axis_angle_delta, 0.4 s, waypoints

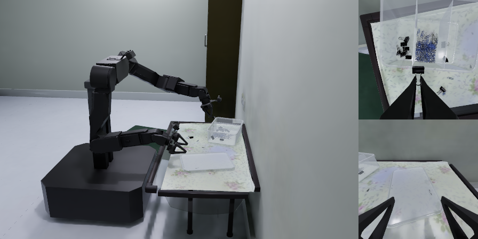R 438 -217 105, 93 1 -37, 2 -100 1, 99. L 560 250 130, 34 -5 -94, -15 -99 0, 9. Camera 598 -1754 828, -12 93 -34, 99 12 0

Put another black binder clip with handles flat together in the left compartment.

right position: -0.1 0.0 -0.3
left position: 5.8 4.9 -0.4; rotation: 0.02 0.66 -0.75 1.8; gripper: 0.3
